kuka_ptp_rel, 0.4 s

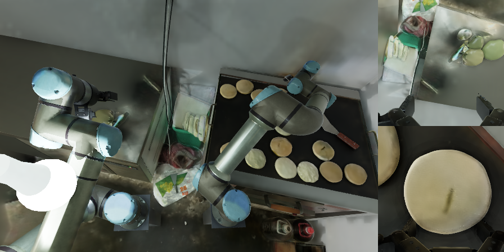R joints 45 -38 64 -116 -90 -253, 648 -687 5, 0 0 -100, 49 -87 0, 88. L joints 72 -126 112 -103 -82 -16, 375 294 434, 47 1 -88, -2 100 0, 88. Camera -84 -20 1094, 46 -3 -89, -2 -100 2

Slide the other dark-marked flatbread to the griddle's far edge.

R: PTP_REL {A1 0.34, A2 0.24, A3 -0.48, A4 0.22, A5 -0.01, A6 -0.15}
R: GRIP(87.6)
